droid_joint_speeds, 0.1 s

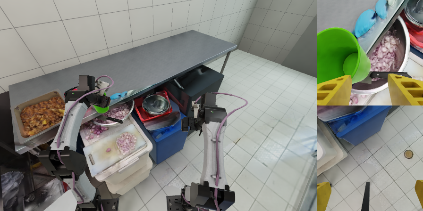R joints -13 77 97 -83 -5 -10, 273 -276 309, 45 0 -89, -2 -100 0, 94. L joints -1 102 115 -59 2 19, 464 218 331, 70 -5 -71, -27 -94 -20, 39. Camera -127 -69 877, 70 -4 -71, -5 -100 1

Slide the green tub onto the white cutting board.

[0.00, 0.00, 0.00, 0.00, 0.00, 0.00, 0.00, 0.03, 0.00, -0.05, 0.16, -0.02, -0.18, 0.58]
